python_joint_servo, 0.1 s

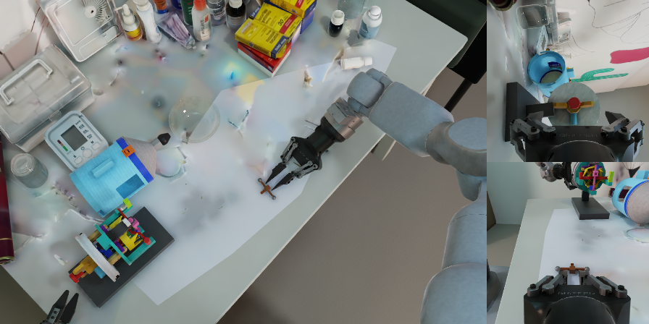R joints -19 41 -55 42 54 39 -77, 430 -278 12, -1 88 -47, 100 1 1, 18. L joints 36 -29 57 -71 -129 15 65, 456 191 118, 53 -84 5, -13 -2 99, 101. Camera 126 24 1280, 28 -21 -94, -59 -81 0
right.servo_j([-0.339, 0.718, -0.961, 0.736, 0.951, 0.687, -1.338])
right.gripper.move(0.018)
left.servo_j([0.633, -0.507, 1.003, -1.238, -2.246, 0.259, 1.127])
left.gripper.move(0.101)

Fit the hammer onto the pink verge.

right.servo_j([-0.343, 0.724, -0.961, 0.733, 0.960, 0.685, -1.343])
right.gripper.move(0.000)
left.gripper.move(0.102)
